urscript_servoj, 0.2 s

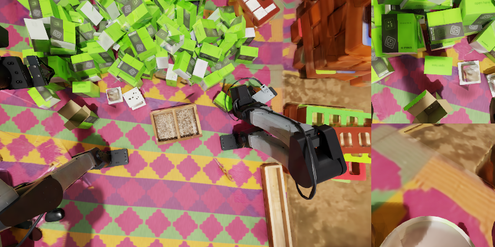R joints 11 72 12 -14 62 59, 178 -427 38, 29 -84 -45, -88 -42 21, 98. L joints 13 78 97 -85 5 11, 273 357 292, 43 0 -90, 1 -100 0, 98. Camera 52 -1 720, 8 -8 -99, -13 -99 7
servoj([0.1898, 1.2507, 0.2021, -0.2435, 1.0829, 1.0253]) # right
rq_move(2) # right
servoj([0.2197, 1.3558, 1.6940, -1.4748, 0.0913, 0.1969]) # left
rq_move(0) # left

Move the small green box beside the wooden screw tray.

servoj([0.1986, 1.2491, 0.2235, -0.2121, 1.1274, 1.0360]) # right
rq_move(0) # right
